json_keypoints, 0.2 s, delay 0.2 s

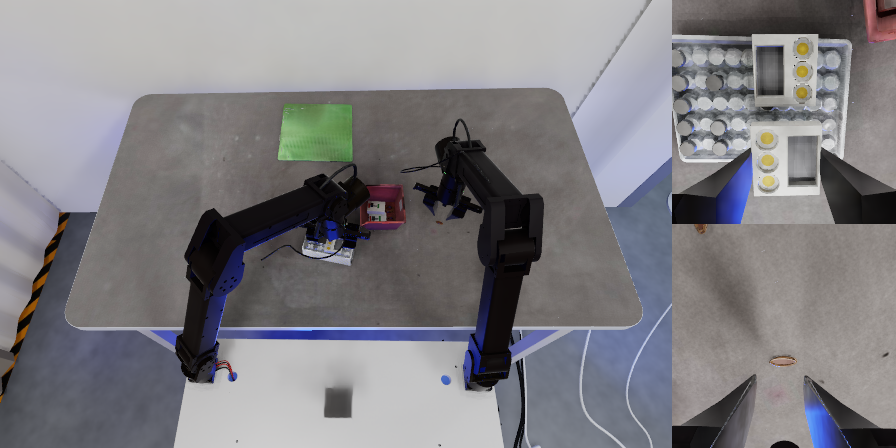R 395 -257 41, -1 -1 -100, -43 -90 1, 31. L 295 19 64, 9 -2 -100, -19 -98 0, 42. Camera -158 -19 968, 49 3 -87, 3 -100 -2
{"right": {"points": [395.5, -256.1, 161.4, 405.4, -233.8, 41.1, 383.6, -279.9, 41.6]}, "left": {"points": [283.7, 21.4, 183.1, 288.6, -11.2, 63.7, 300.6, 49.4, 63.6]}}

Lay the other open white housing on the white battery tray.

{"right": {"points": [395.5, -256.2, 161.3, 405.4, -234.0, 41.1, 383.7, -279.9, 41.5]}, "left": {"points": [284.0, 21.5, 159.0, 289.2, -7.3, 39.4, 299.8, 46.6, 39.5]}}
